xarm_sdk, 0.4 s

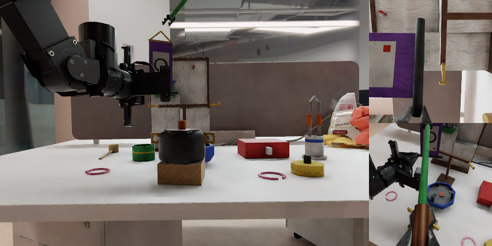R 280 -57 333, 82 37 -44, 40 -92 -1, 14. L 539 105 182, 97 -24 -2, -2 2 -100, 8. Camera -32 -14 118, 100 3 -3, 3 -100 -2
right.set_servo_cartesian([279.6, -56.6, 332.8, -178.3, -64.1, 22.3])
right.set_gripper_position(135)
left.set_servo_cartesian([539.2, 105.4, 181.5, -91.3, 0.8, -104.0])
left.set_gripper_position(82)

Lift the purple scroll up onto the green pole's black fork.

right.set_servo_cartesian([279.5, -56.6, 332.9, -178.2, -64.2, 22.1])
right.set_gripper_position(0)
left.set_servo_cartesian([542.5, 111.2, 188.8, -89.5, 0.7, -102.4])
left.set_gripper_position(0)
